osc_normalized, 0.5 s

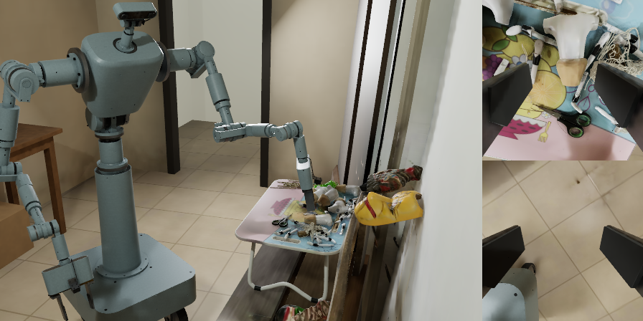R 444 -396 -203, 35 1 -94, -1 -100 -2, 88. L 780 415 82, 15 15 -98, 68 -74 -1, 70. Base. Camera 1852 -857 855, -71 61 -34, 65 76 0

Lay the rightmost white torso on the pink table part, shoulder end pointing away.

[0.000, 0.000, 0.000, 0.000, 0.000, 0.000, -0.99, 0.062, -0.043, -0.051, 0.002, -0.001, 0.067, -0.56, 0.000, 0.000, -0.001]
